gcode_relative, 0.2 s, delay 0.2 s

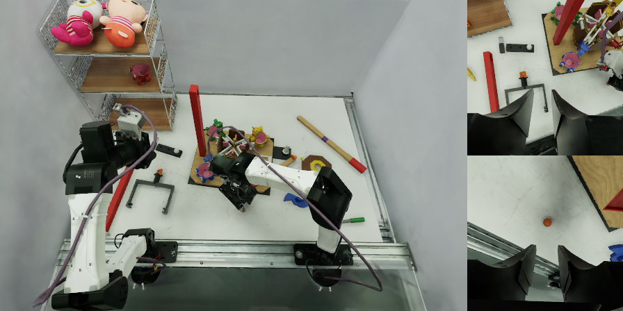R 159 -25 72, 3 3 -100, 69 -72 0, 32. L 234 271 293, 76 -31 -58, -31 -94 10, 28. Camera -160 31 953, 51 -2 -86, 1 -100 3

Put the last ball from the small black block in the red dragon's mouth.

T1 G91 G1 X1.1 Y1.4 Z-17.7 A0.1 B-0.3 C0.0 S31.9
T2 G91 G1 X0.0 Y0.0 Z0.0 A0.1 B-0.4 C0.3 S27.5
